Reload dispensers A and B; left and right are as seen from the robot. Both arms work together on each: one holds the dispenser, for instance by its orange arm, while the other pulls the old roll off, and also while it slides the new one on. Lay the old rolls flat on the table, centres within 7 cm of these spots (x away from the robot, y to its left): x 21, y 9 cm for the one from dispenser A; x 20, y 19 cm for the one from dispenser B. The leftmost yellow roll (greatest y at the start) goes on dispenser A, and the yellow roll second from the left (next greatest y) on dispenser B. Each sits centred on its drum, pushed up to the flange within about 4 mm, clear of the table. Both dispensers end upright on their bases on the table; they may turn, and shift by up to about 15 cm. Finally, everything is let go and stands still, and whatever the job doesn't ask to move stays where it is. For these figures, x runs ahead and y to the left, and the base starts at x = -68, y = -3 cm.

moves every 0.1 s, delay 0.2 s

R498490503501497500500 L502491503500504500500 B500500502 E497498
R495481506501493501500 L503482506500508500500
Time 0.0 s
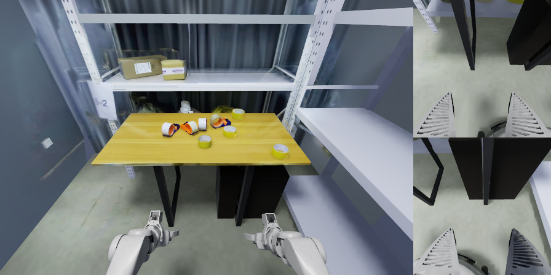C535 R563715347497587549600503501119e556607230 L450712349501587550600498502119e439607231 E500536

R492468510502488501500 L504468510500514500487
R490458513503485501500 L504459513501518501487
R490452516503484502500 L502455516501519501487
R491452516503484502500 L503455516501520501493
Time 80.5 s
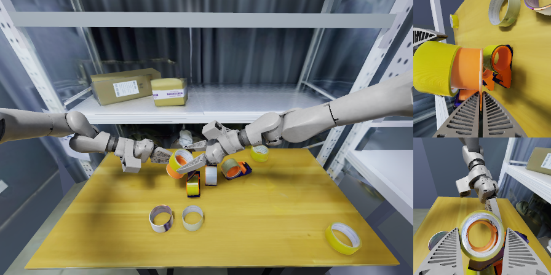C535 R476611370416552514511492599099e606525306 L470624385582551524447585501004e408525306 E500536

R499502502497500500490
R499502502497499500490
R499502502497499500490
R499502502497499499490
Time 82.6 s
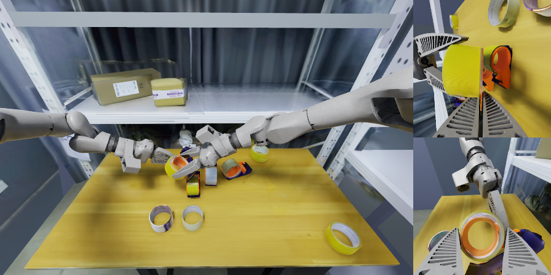C535 R471619371416554507508500600110e598532311 L470624385582552524447584501004e408525306 E500536

R500500498
hold
hold
R504496499
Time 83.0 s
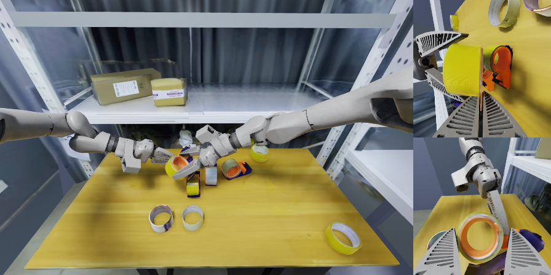C535 R470620370416554507508500600112e598532311 L470624385582552524447585501004e408525306 E500536

R507491499
R509489500
R510489499
R512491500
R513492501 Le496501497
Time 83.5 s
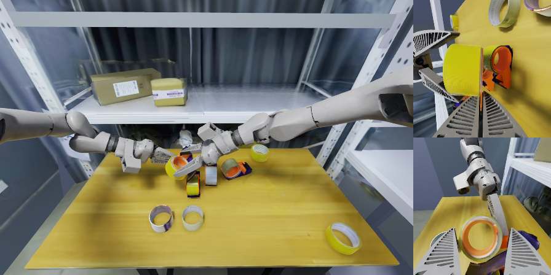C535 R473615370416553507508500600112e600530310 L470624385582552524447585501004e408525306 E500536

R514495503 L497500500500501503497e496496497
R515496503 L492505497500502507497
R516498504 L490502500501504512497
R516499504 L486500502502505515497
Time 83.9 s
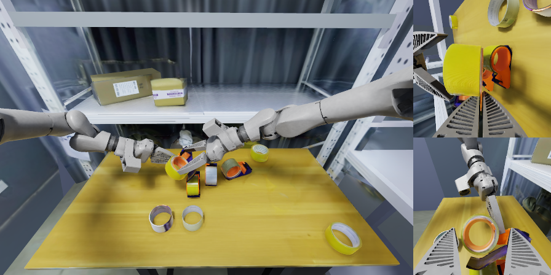C535 R477612371416553507508501600112e603528308 L469625384581555522443582502004e407524306 E500536

R516499504 L486498503502505516497
R516499504 L487498503502505516497
R516499505 L489499503502506515497
R516500505 L490501503501506514497
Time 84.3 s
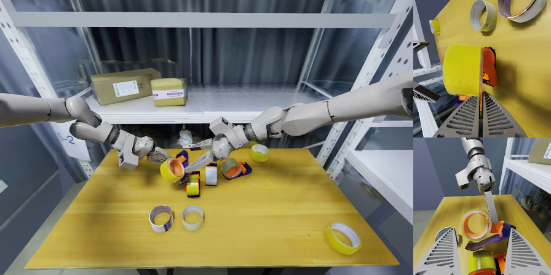C535 R483612372416553507509501600112e605527307 L463627384568571519427568507004e408517306 E500536

R511500503 L492505503501505513497
R507501501 L492508503501504512497
R504501500 L493510502501504511497
R503501500 L494510502501504511497
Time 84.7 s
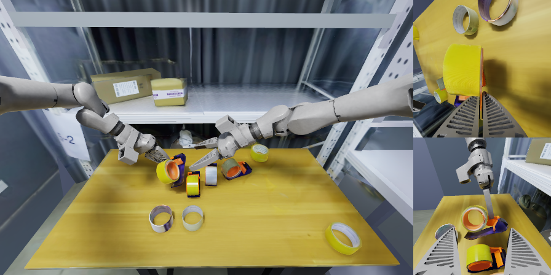C535 R487611374416553507509501600112e607527306 L459630385555582515416554513004e411512308 E500536

R502501499 L494511502501504511497
R502501499 L494510502501504510497
R502501499 L495510502502504510497
L494511502502504510497
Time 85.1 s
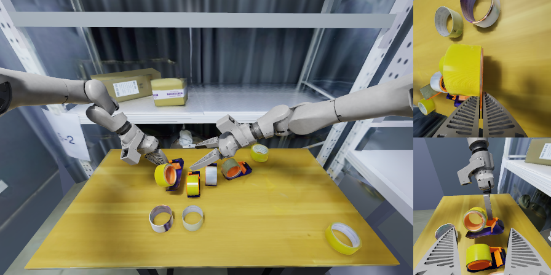C535 R487611374416553507509501600112e607527305 L457635385543589513410541517004e415511309 E500536

L495510504502504510497
L494510504501503510497
L495510504501503510497
L495511503501504510497
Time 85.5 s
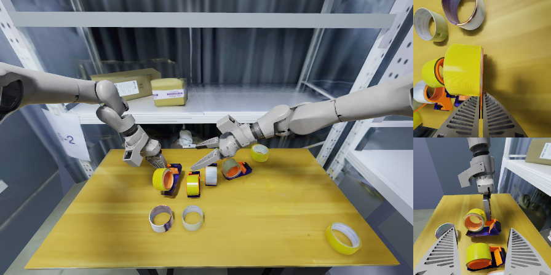C535 R488611374416554507508501600112e607527305 L453640385530594513406527522004e419511311 E500536

L495512502501504510497
L494512502501504510497
L495512503501504510497
L496512503502504510497
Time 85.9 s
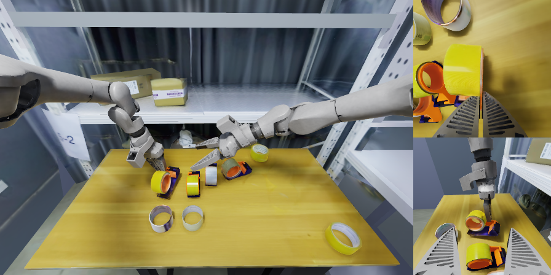C535 R488611374416554507508501600112e607527305 L451645385517598512405514527004e424511314 E500536

L496512503502503509497
L497511502501503507497
L499508502500502504497
L499505503
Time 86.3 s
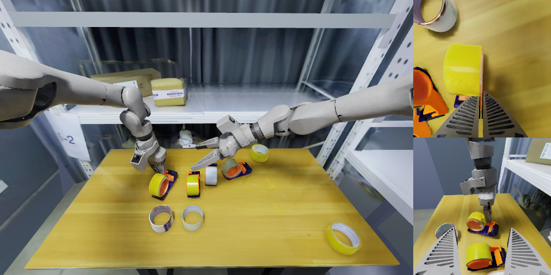C535 R488611374416554507508501600112e607527305 L449650385506599513405502531004e428512316 E500536

L499503502501500501521
L499502501501500501521
L500500501500500500516
hold
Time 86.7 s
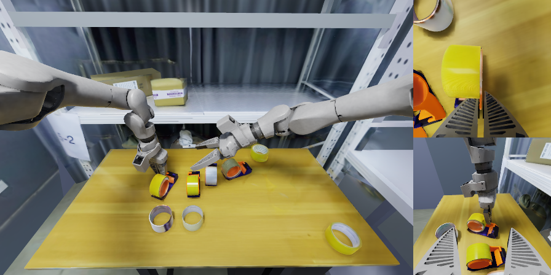C535 R488611374416554507508501600112e607527305 L448651386504599513405500532021e430513316 E500536

hold
hold
hold
R501495500500500500494 L500491500
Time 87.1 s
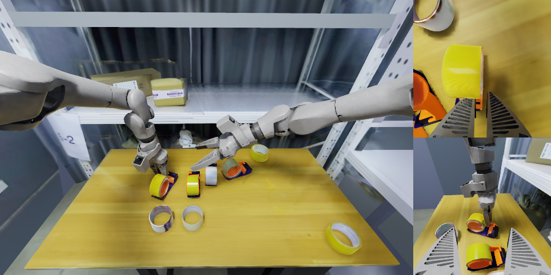C535 R488611374416554507508501600112e607527305 L449652386504599513405500531023e430513316 E500536

R502490500500500500494 L499483498
R505480501 L499466497
R507473501 L499453496
R506475502 L500457498
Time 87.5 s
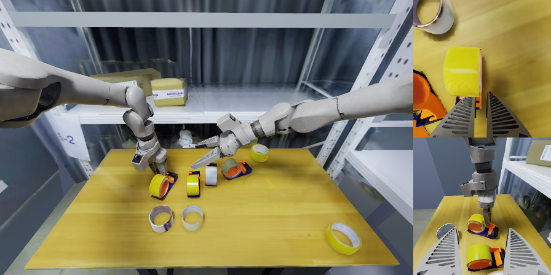C535 R489608373416554506507500600106e608525305 L448646384504599512405500532023e428510315 E500536

R505481502 L500467500
R503490502 L501483501
R501496502 L501492501
L502497500
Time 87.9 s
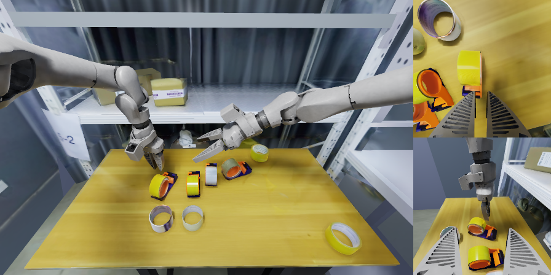C535 R490600373416554507508500600106e610521303 L447634383504599513405500532023e425502312 E500536

L502498501
L502498501
L502498501
L502498501
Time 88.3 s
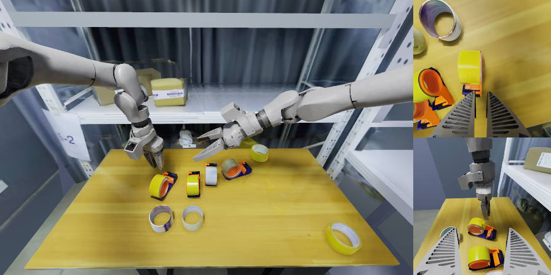C535 R490600373416554507508500600106e610520303 L447633383504599513405500532023e424502312 E500536

L501498501
L501499500
hold
hold
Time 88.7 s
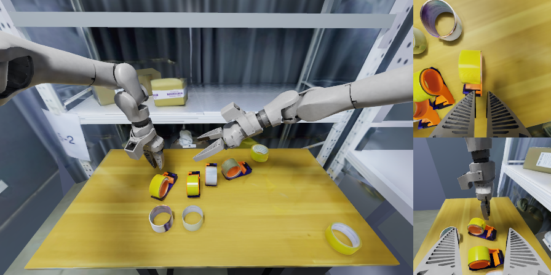C535 R490600374416554507508500600106e610520303 L448633383504599513405500532023e424502312 E500536

hold
hold
hold
hold
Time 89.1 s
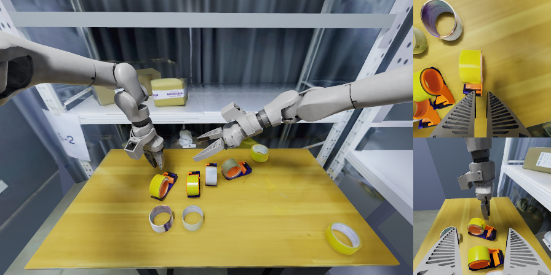C535 R491600374416554507508500600106e610520303 L448633383504599513405500532023e424502312 E500536

hold
hold
hold
hold
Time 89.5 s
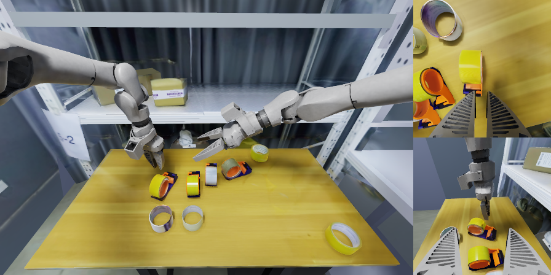C535 R491600374416554507508500600106e610520303 L448633383504599513405500532023e424502312 E500536

hold
hold
hold
hold
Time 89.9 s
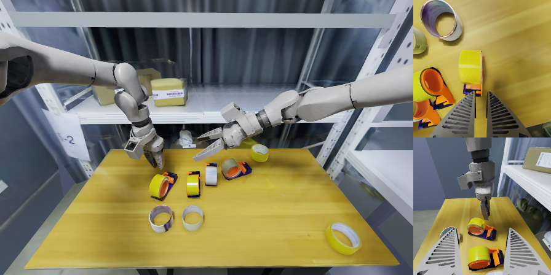C535 R491600374416554507508500600106e610520303 L448633383504599513405500532023e424502312 E500536

done
